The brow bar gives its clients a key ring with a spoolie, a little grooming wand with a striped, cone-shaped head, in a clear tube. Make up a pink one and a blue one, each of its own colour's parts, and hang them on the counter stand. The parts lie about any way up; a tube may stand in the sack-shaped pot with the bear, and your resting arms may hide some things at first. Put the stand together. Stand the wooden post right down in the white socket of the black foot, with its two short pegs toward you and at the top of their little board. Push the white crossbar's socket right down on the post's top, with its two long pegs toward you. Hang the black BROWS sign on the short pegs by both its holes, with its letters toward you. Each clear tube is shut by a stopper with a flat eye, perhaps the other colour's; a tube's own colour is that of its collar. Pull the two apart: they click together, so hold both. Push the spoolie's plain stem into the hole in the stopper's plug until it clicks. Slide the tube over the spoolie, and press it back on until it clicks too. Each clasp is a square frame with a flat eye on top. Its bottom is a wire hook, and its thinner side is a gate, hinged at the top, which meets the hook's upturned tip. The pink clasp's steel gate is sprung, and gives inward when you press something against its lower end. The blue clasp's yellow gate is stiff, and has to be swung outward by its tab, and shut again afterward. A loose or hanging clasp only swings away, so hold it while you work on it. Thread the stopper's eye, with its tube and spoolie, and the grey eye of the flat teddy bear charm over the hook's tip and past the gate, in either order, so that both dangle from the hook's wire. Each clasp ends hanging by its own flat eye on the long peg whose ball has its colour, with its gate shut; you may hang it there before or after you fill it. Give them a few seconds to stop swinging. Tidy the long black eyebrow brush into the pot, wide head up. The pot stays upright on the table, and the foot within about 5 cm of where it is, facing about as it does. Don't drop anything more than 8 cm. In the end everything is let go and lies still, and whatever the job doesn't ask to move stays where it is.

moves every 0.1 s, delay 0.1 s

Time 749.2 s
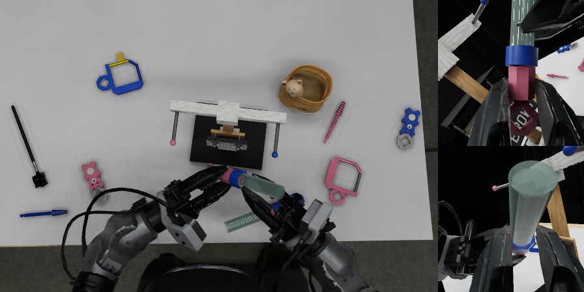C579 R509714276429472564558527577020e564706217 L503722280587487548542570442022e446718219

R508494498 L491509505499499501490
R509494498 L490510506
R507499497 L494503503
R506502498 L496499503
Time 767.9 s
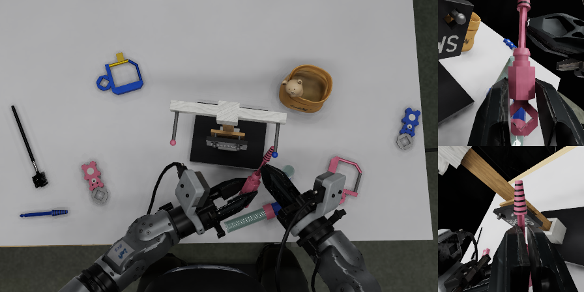C579 R515727283442516579564569533009e549710202 L512735278588508546544453423022e440715225

R500507497497499499517 L500512493496502503490
L500516491495502504490
L500516491495502505490
L499515492495502504490
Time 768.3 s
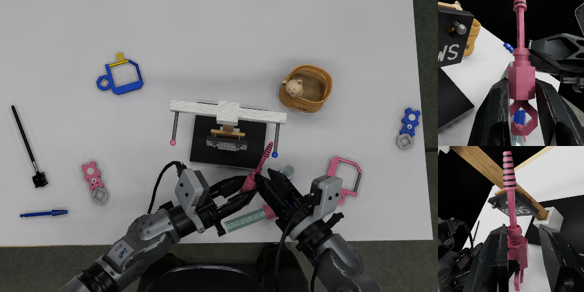C579 R515729282441520578565569532025e549709201 L512735278588508546544453423022e440715225

L500511493496502503490
L499506496
L499504498
L499502499
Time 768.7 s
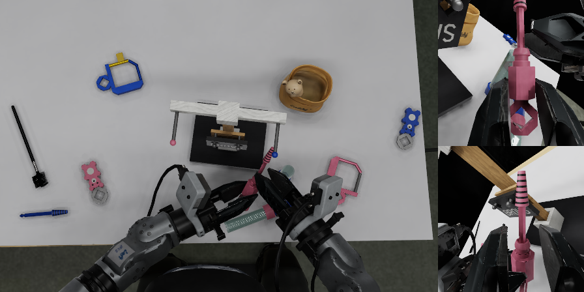C579 R515729282441519578565569532025e549710201 L512737276589511544544452424022e440715225

hold
hold
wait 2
R505498493
R511497486 L500500500
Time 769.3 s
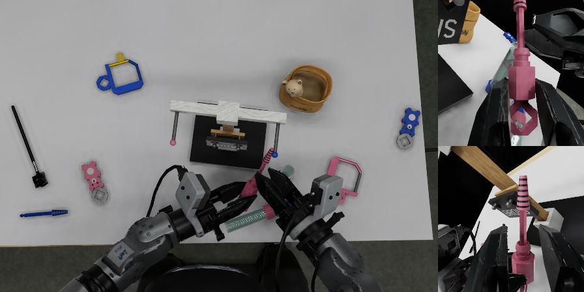C579 R515729282441520578565569532025e550709200 L512738276589512544544452424022e439715224

R515494481
R515490482
R510491489 L489494498502494501490
R504494496 L478488496504488501490
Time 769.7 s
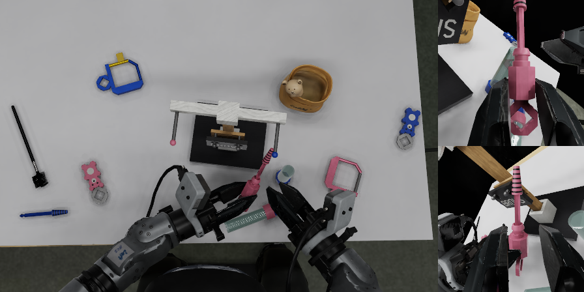C579 R520728276441521578565570531025e551705196 L511738275588512545545452425022e438713222

R501496500 L459477498507478504490
R500498499 L446469502508471505490
R500498499 L439479513501468510490
R500498499 L438490525494469513490e486480481
